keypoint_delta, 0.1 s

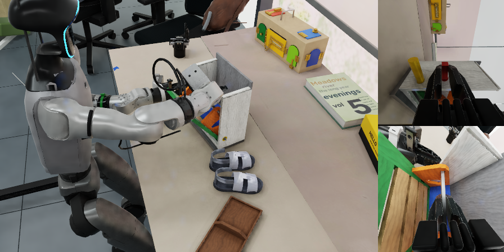R 46 630 833, -8 64 77, 80 -42 43, 6. L 4 667 935, 91 1 41, 1 -100 0, 12. Camera 767, 0 67 75, 100 0 0

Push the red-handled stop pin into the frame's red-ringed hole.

R500500500505498503495503498 L501500497501512496502488497
